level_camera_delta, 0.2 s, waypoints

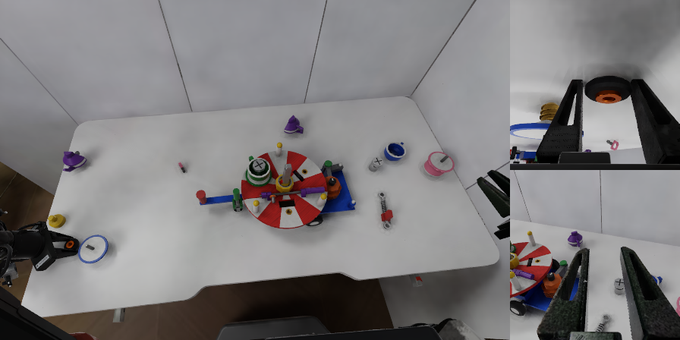R 408 399 215, -44 0 90, 90 0 44, 22. L -476 675 176, 31 92 22, -59 1 80, 34. Camera 688, 0 86 51, 100 0 0

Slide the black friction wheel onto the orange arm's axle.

R501500500500500500501 L500462501500500500486
